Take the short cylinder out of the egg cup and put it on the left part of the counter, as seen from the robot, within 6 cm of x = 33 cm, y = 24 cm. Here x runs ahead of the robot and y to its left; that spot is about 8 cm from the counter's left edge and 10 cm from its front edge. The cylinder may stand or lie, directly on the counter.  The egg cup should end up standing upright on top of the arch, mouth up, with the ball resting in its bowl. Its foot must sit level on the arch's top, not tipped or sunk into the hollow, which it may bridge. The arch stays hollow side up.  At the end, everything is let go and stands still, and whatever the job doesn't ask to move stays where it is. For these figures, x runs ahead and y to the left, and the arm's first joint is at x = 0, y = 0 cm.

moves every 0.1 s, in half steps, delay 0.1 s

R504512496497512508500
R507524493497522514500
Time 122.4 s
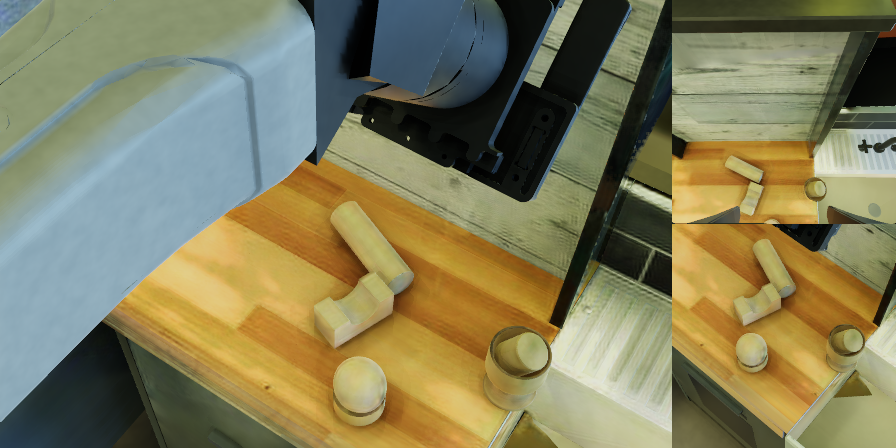C552 R514588339540568561582503443075

R511544487493540525500
R516566480488554537500
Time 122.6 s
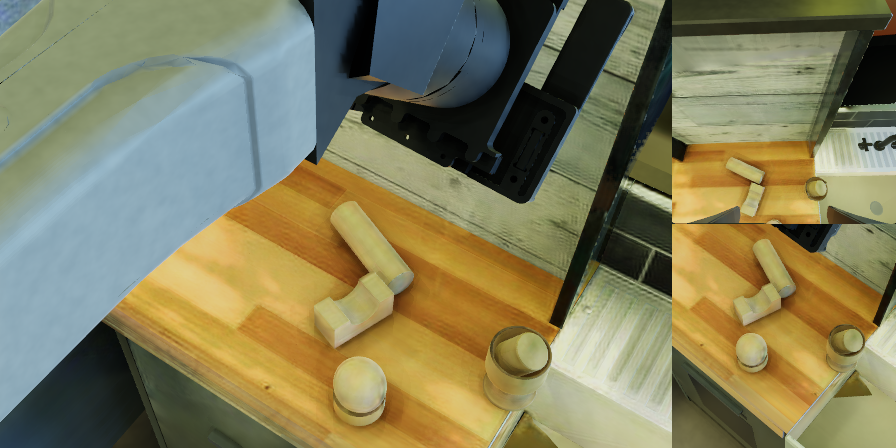C552 R515588339541568560580505440075

R521584474485566547493
R520592466481572550493
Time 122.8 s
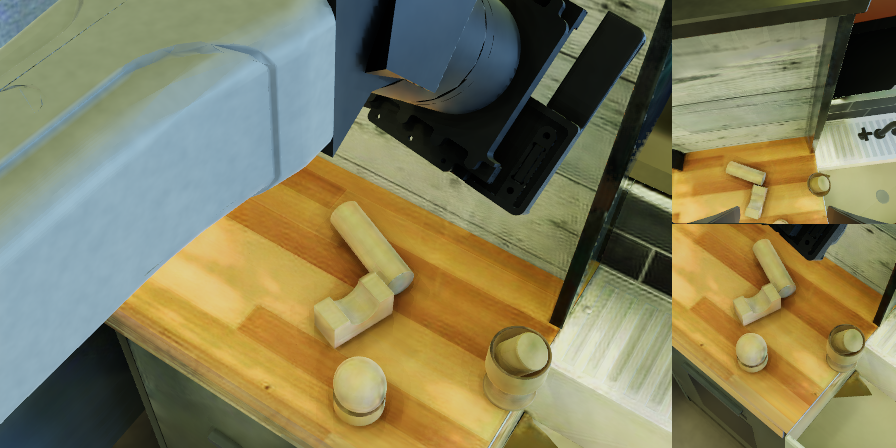C552 R516591339543571555572510431072

R514592459480574552500
R508588459480574552500
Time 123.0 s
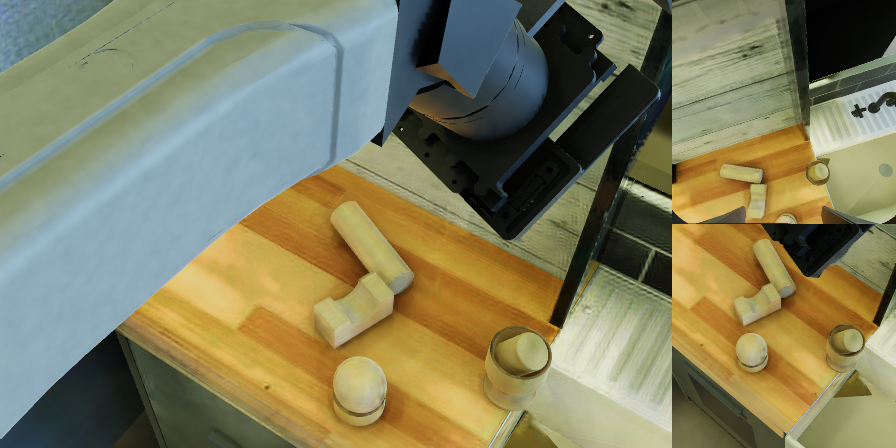C552 R519597338543577546558515420067

R507588456480574554493
R505588456480574554495
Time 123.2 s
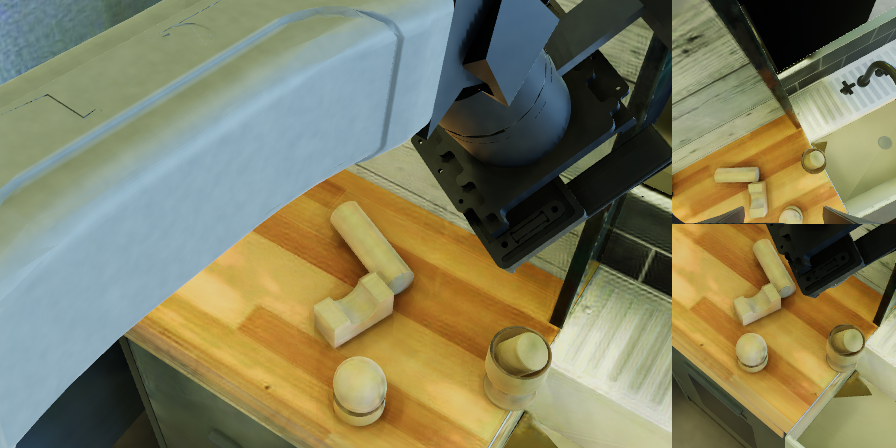C552 R520602336541583537542519411065

R502588458480574554500
R500586458480574554500
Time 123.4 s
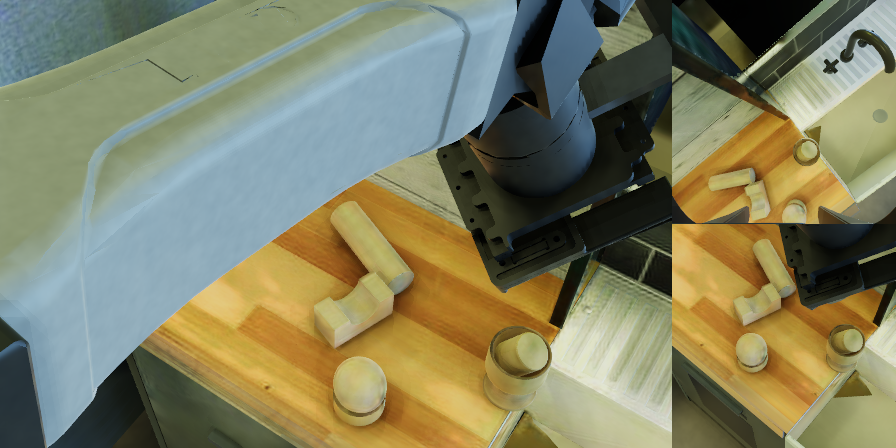C552 R522607334537589528524520405061

R498580464480574554494
R497574468482574554494
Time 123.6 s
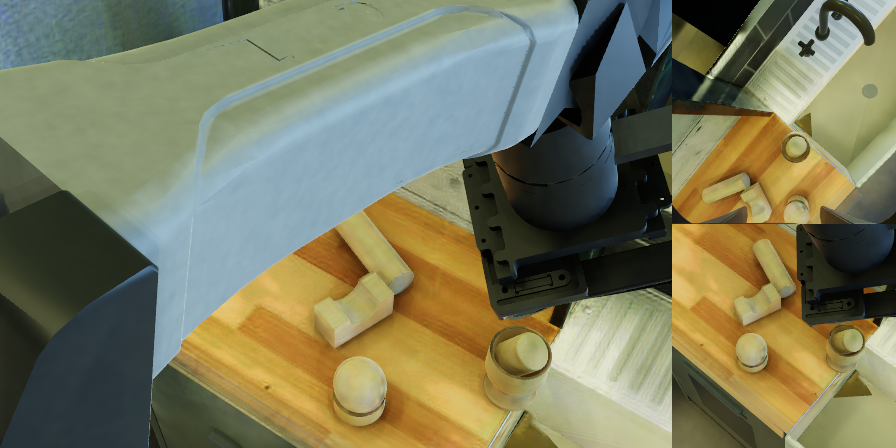C552 R524613332531593519505519402060

R495568475482572554500
R490562479484572557500
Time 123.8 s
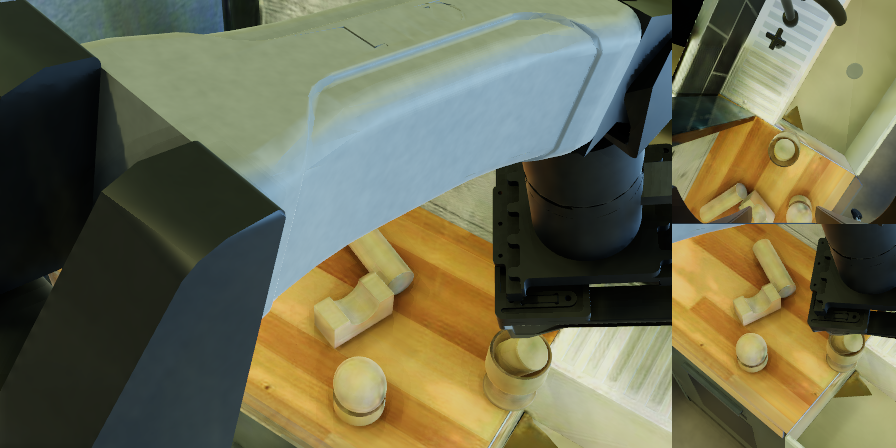C552 R526618331524596511486515402055

R499566494487562551493
R506570503487552545493
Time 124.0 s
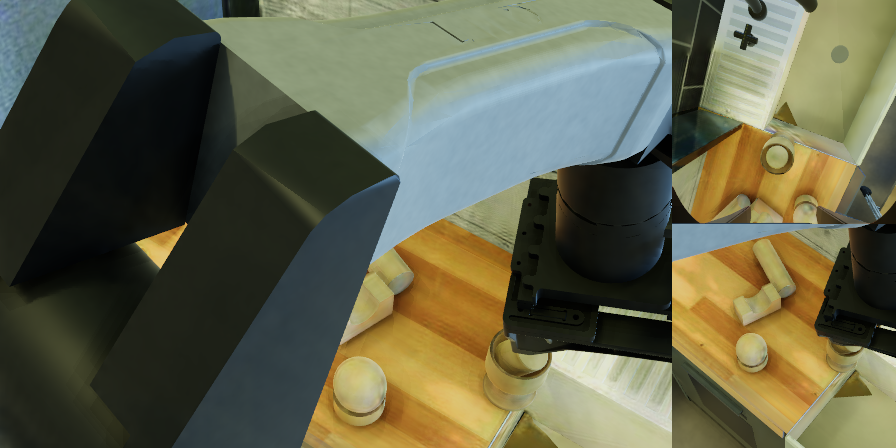C552 R528622331516598506469511406053

R510560517490534535500
R509548527491522527500
